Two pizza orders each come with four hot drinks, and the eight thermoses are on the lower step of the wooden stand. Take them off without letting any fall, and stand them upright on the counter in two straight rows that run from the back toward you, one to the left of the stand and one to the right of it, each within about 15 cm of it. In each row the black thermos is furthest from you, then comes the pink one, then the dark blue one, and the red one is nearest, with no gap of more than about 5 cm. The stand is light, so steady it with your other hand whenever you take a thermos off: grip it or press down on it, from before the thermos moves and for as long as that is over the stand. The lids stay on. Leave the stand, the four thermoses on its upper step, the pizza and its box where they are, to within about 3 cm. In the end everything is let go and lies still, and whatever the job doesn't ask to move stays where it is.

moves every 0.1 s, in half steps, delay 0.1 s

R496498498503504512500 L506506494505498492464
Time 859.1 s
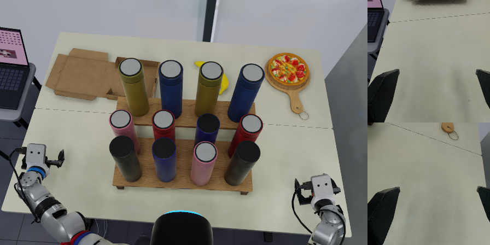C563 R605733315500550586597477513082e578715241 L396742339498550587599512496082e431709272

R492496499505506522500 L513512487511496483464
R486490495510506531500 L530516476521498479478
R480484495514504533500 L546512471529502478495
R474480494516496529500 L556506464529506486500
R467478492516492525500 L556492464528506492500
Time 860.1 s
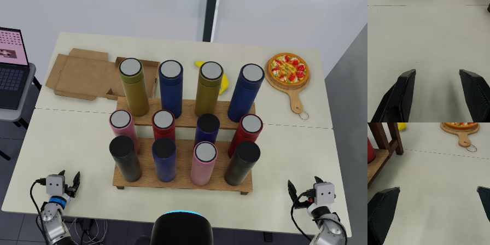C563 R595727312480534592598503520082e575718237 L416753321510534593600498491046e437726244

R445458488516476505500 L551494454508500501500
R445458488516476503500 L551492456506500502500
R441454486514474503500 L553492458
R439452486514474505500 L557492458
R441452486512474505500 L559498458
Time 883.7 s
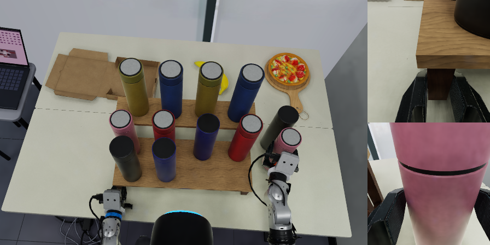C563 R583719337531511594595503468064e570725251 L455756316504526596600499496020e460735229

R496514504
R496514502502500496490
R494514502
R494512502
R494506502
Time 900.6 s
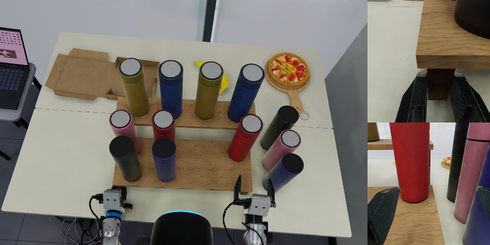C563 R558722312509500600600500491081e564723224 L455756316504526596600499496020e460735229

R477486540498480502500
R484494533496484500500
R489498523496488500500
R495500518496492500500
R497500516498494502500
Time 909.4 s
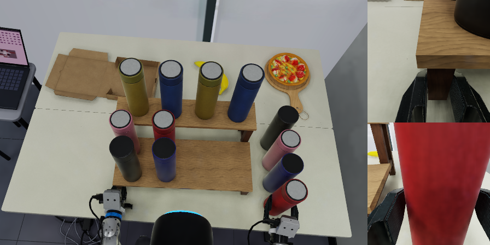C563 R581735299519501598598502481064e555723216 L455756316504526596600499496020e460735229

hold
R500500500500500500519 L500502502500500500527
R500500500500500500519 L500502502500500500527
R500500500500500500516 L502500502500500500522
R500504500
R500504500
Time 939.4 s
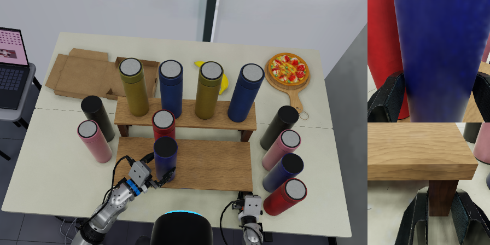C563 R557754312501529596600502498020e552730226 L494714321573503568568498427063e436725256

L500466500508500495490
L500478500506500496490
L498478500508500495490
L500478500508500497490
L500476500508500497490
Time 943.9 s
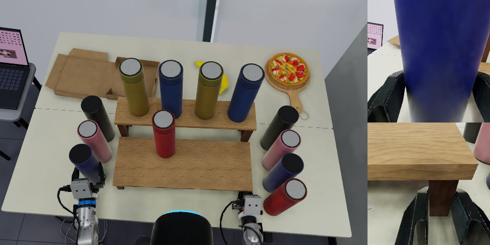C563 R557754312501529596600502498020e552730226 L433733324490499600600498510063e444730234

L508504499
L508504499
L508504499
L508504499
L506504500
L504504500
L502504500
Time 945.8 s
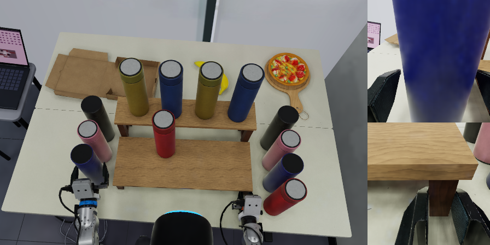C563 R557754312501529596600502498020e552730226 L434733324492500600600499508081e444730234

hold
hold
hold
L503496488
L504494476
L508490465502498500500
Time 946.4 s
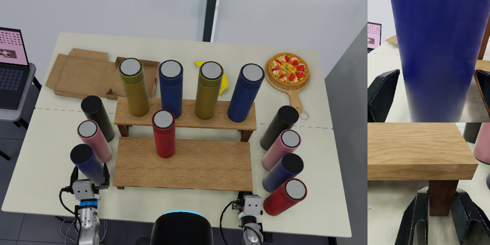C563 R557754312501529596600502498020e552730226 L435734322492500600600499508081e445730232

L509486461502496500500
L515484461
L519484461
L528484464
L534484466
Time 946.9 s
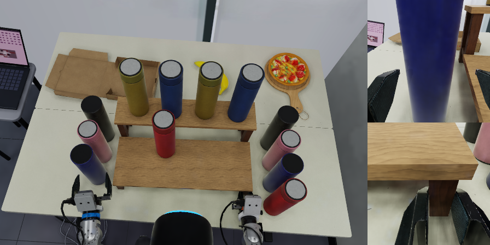C563 R557754312501529596600502498020e552730226 L438732315490500599599499510081e448727225

L554482472502508500500
L569480475502514500500
L582478493502522500500
L585478508502528500500
L577486517500528500500
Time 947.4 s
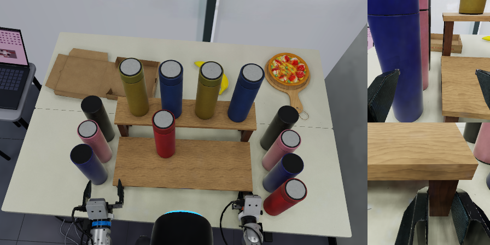C563 R557754312501529596600502498020e552730226 L450727310498498600600499502081e451725220

L576490523500528498500
L576490529500530498500
L566492528498526498500
L566494530496528498500
L568494534496530498500
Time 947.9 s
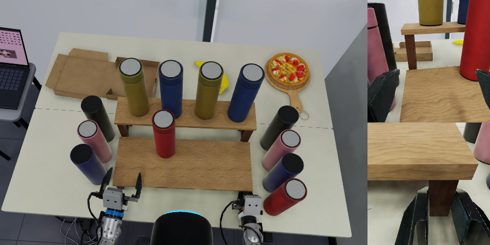C563 R557754312501529596600502498020e552730226 L466723317520495598598500480081e446728229

L562496532496528498500e474508562
L554502528494524498500e478504558
L548504527492520499500
L544502525494518496500
L536504522494516498500
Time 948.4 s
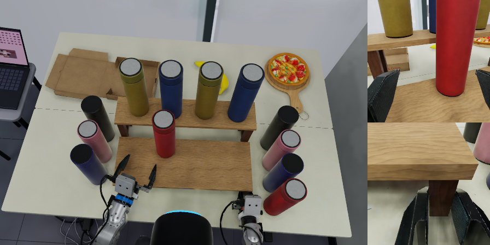C563 R557754312501529596600502498020e552730226 L477719323537495593593501463081e442730241

L527506516494512498500
L523504512494510500500
L521504511494510500500
L519504509496510500500
L517504509496508500500
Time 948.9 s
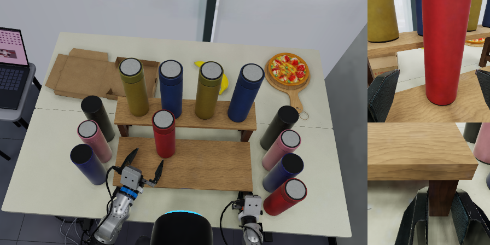C563 R557754312501529596600502498020e552730226 L482719326544497590590500456081e442731248

L517502509496508500500
L517500511496508500500
L513502507496506498500
L506504504
L504504502e492494505
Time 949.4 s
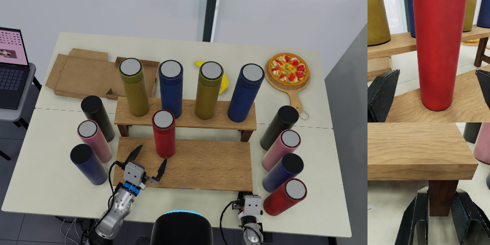C563 R557754312501529596600502498020e552730226 L484719328547498588588500452081e442731251

Le492494505
hold
L502498502
L502498500
hold
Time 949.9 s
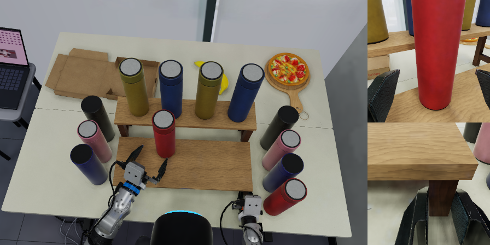C563 R557754312501529596600502498020e552730226 L485719328548498588588499452081e441731252

hold
L509498513
L518496529
L525502548
L528510554
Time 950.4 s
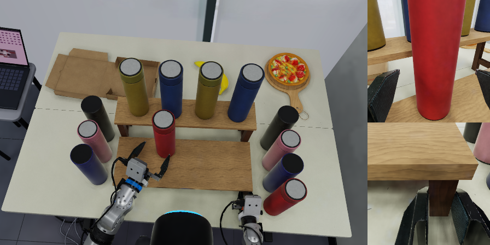C563 R557754312501529596600502498020e552730226 L487717331549496587587499451081e442731256

L517514539496498504500
L514516533496498504500
L514510531
L512504527
L505506520
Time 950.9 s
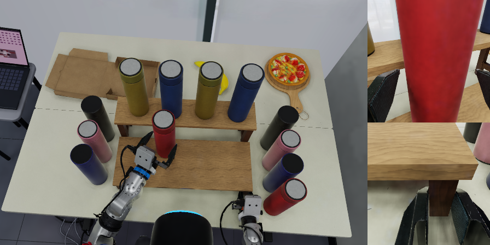C563 R557754312501529596600502498020e552730226 L492718340549497587587498451081e446731264

L505506516
L505502512500498502460
L503500508500498502460
L500498504500500502460
L500498502500500500460
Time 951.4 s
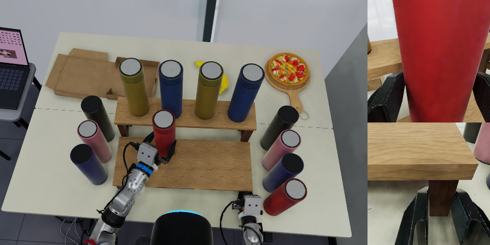C563 R557754312501529596600502498020e552730226 L493719342549499587587499451064e448731267

L498498502500500500460
L498498502502498500460
L498490502
L498482502
L498468500
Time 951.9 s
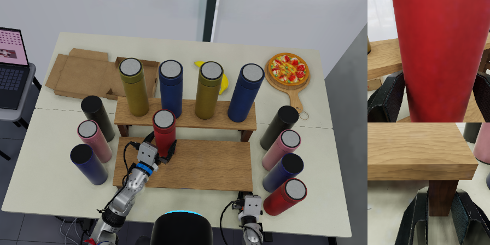C563 R557754312501529596600502498020e552730226 L493719342549499587587499451064e448731267

L498456500
L498458500
L500468500506500498490
L498480500
L498480500506500498490
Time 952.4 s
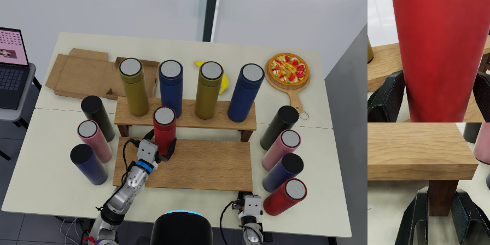C563 R557754312501529596600502498020e552730226 L493716342548502588588499452064e448730269

L500478500506502496490
L498478500506500496490
L500482500506500498490
L500488498
L500494500
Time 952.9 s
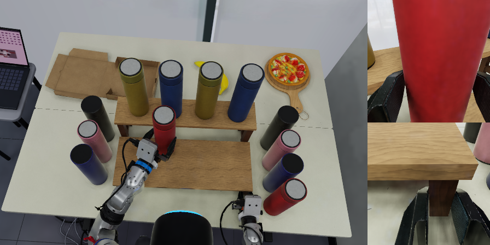C563 R557754312501529596600502498020e552730226 L493714342548500588588499452064e448730270

hold
hold
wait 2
L485500487
L472498474500502500490
L455496457
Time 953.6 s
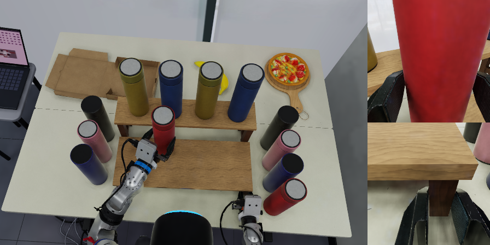C563 R557754312501529596600502498020e552730226 L491713341548499588588500452064e446729268

L448492447
L446490447
L446482447
L442484446502498498490
L438486446
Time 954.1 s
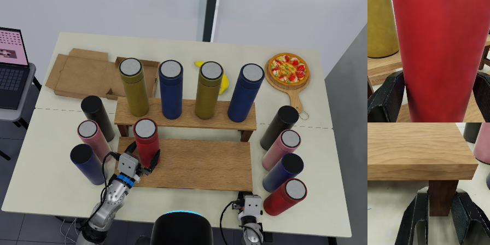C563 R557754312501529596600502498020e552730226 L478713329548500588588499452064e438727253

L438486444504496498490
L436486446504494498490
L436488446504494498490
L436488446502492500490
L432492446502492500490e504468418
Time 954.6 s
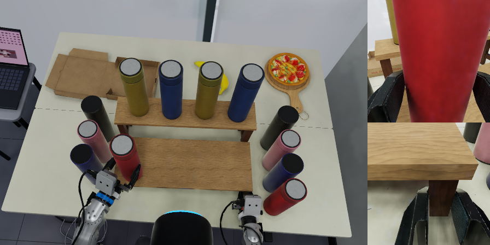C563 R557754312501529596600502498020e552730226 L466712319545499589589499455064e436724237

L432494446502492500490e511466423
L431500451502490498490
L427506453500488498490
L441510464498490500490
L446516470498490500490
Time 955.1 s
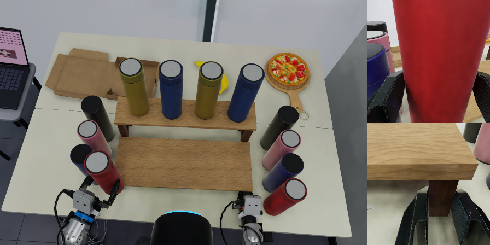C563 R557754312501529596600502498020e552730226 L451712307538498593593499462064e440719223

L448524471498492500490
L444536474496488500490
L446542478494490500490
L449552481494490500490
L451564485494490500490
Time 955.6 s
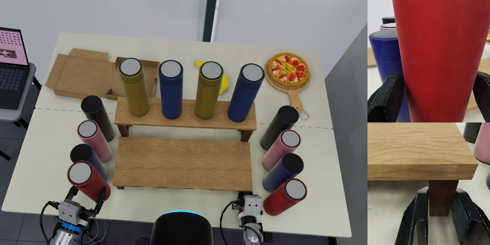C563 R557754312501529596600502498020e552730226 L442715303533496594594500467064e444720219

L457572489494490498490
L467570490492492499490
L475564492492494499490
L481554491492496499490
L485544491494498498490
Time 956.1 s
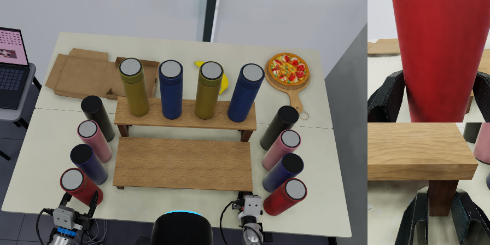C563 R557754312501529596600502498020e552730226 L435727303527496596596500473064e447725222

L489538491494498498490
L493532492494498498490
L497530492492500499490
L499528492494500498490
L497528492494500498490
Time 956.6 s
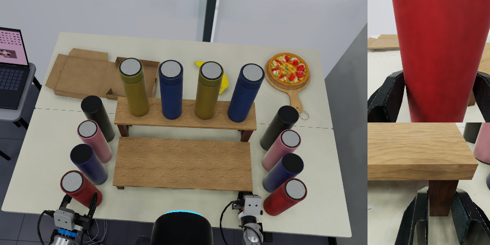C563 R557754312501529596600502498020e552730226 L433733303526496596597500474064e448727224

L497528490
L497524490494500498490
L499518490494500498490
L499514492
L499510492
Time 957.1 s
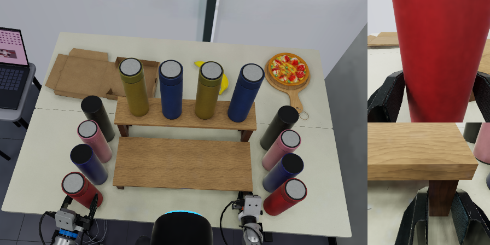C563 R557754312501529596600502498020e552730226 L433735303526497597597500474064e448728224

L499510492
L499510492
L499510492
L500508494
L500506496
hold
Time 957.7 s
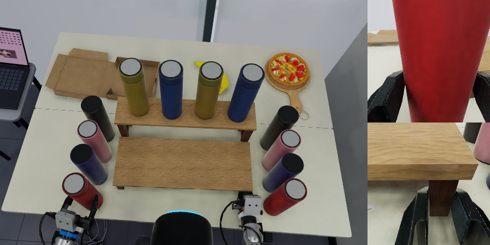C563 R557754312501529596600502498020e552730226 L433736302526498597597499474064e448727224

hold
hold
hold
hold
R500502500500500500527 L500500500500500500518
R500502500500500500527 L500498500500500500518
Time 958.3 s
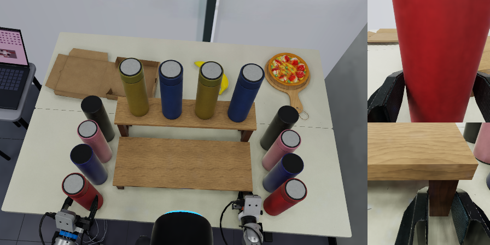C563 R557754312501528596600502498022e552730226 L433736302526498597597499474065e448727224

R500506498496500500522 L500500500500500500516
R502514494492500501505
R500512494494500500500 L498504498
R502508496 L498504498
R500506496 L498504498
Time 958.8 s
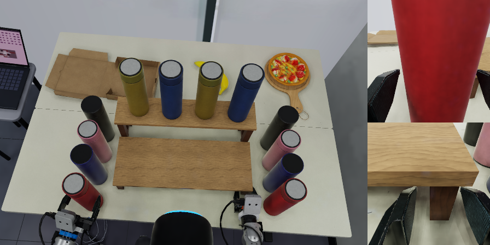C563 R557754313501528596600502499046e552730226 L433736302526498596596499474081e448727223

R501502478 L493504484
R499498460 L490504471496498502500
R491492451500500500520 L485500457
R485484457504498500520 L487496455498496502500
R481486463504498500511 L487494461
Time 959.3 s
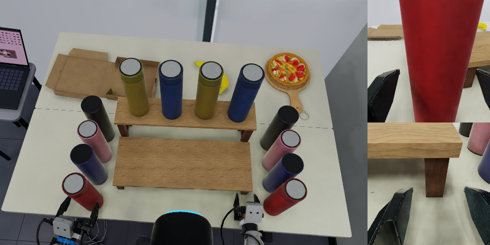C563 R558754305502530595600502497059e551728220 L432737297526501597597499474081e449726221

R482488471 L490494467500496500500
R485492483 L493494480
R483494487502496502517 L493496482500498500500
R481498489500496502517 L495496486
R481498487498498502510 L493498482498498502500
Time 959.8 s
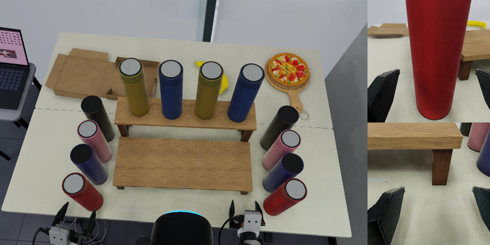C563 R555753300501529596600502498080e549724215 L430737291525502597597498475081e451724217

R481498489 L493498484
R481500489 L493498484
R481502489 L495496484500498500500
R483498491500498500500 L495496486
R488498495 L495498490
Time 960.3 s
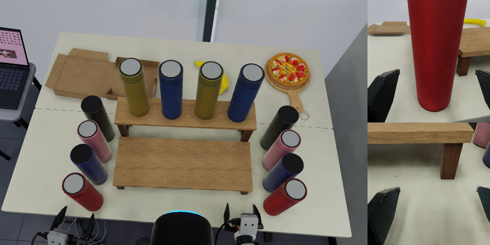C563 R552753298501530595600503499081e548723213 L430737288524504597597499476081e451723216

R492498499 L498496496
R494500498 L496498496
R496500498 L496496498
R496500498 L496498498
hold
hold
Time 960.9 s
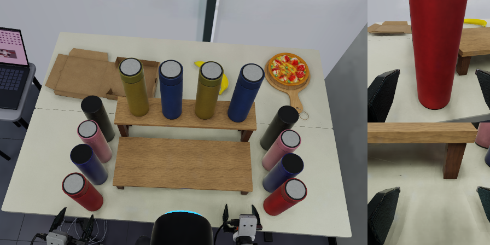C563 R551753297500530595600502499081e547723213 L429737288524503597597499476081e451722216

hold
hold
hold
hold
hold
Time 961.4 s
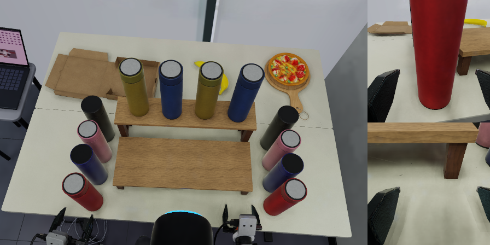C563 R551753297500530595600503499081e547723213 L429737288524503597597499476081e451722216

hold
hold
hold
hold
hold
